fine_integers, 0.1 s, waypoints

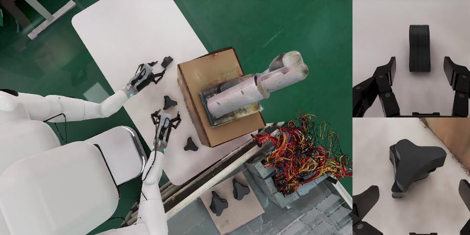R 410 106 60, 46 64 -61, 81 -58 0, 96. L 468 361 43, 80 36 -47, 41 -91 1, 62. Camera 390 -27 1220, 3 7 -100, 92 -40 0
41013,10589,6030,-22296,-11458,-10965,9611,46817,36066,4277,-24692,-5365,-14807,6239

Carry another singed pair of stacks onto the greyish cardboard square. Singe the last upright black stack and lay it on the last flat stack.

42066,13053,4108,-22311,-11483,-10895,9660,49181,37079,3616,-24807,-5192,-14791,6270
